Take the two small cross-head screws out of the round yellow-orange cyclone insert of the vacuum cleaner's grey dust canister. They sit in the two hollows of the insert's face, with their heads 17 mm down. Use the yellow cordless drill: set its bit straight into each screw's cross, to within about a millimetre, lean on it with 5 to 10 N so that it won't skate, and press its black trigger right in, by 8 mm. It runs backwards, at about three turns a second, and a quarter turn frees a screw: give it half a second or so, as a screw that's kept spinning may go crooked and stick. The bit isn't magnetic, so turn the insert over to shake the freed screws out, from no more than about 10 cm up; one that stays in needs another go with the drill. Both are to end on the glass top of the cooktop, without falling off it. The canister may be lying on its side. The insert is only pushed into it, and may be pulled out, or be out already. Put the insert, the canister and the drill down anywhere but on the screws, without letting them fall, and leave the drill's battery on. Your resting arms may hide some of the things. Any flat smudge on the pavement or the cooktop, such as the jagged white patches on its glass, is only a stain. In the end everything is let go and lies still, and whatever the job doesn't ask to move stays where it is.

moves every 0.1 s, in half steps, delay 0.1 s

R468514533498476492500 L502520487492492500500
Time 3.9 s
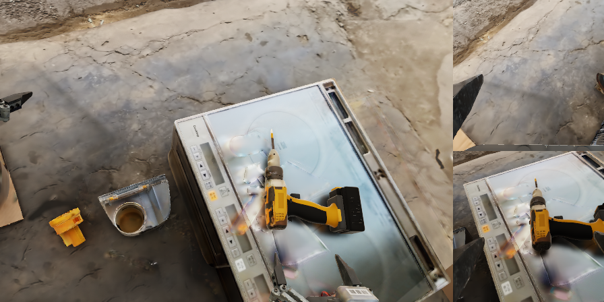C565 R562623263503557582600498497102e520571118 L436619327537559572589501454102e338584219

R438528568496452482500 L505540473485486499500
R431536573496444478500 L514566450474478495500e536542497
R440540563493444475500 L516586438468470494500e550552496
R454546552488446472500e654478575 L521592432466468495500
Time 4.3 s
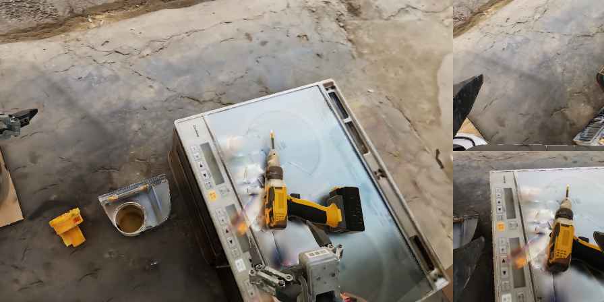C565 R551629275485560579595485529102e541571125 L436629320527568568595494468102e344591217

R466546544487448468500e649466588 L522594430464468493500
R490550531485452464500 L519594433464468493500e560546492
R506550521482456461500 L515596434464466495500e548534504
R535546513479462455500 L514594438465468497500
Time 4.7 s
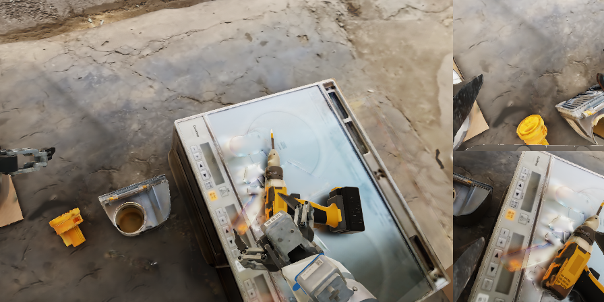C565 R546638283475573564572470563102e569564143 L439649306515583554599485495102e358602212

R555540507476464454500 L517596433464468495500
R576530503476470454500 L513596434467466497500
R592524500476474452500 L513598432465466497500
R603510495476480454500 L510600431462466495500e549518488
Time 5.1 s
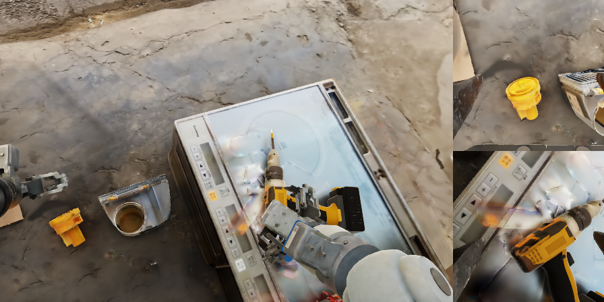C565 R559646283489589544542463583102e586551162 L442668292507594534596485523102e372609208

R612498497479486455500 L507598433464466495500e538514498
R592494500485490464500 L504576452473474499500
R564494501489494476500 L505558462478480501500
R531498500496496489500 L503528483489488498500e503504514
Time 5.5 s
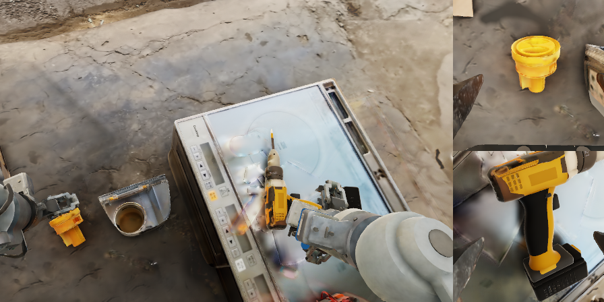C565 R580647281513594531522467592102e589551170 L444685280504599513588490546102e380612206

R507498503 L499510496e487500515
Re498508498
Re498510500 L504498501
hold
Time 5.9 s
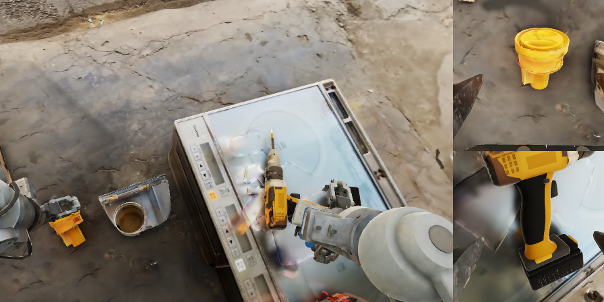C565 R582646281515594530520467592102e589552170 L444687278505599510586491549102e380612207

hold
hold
hold
hold
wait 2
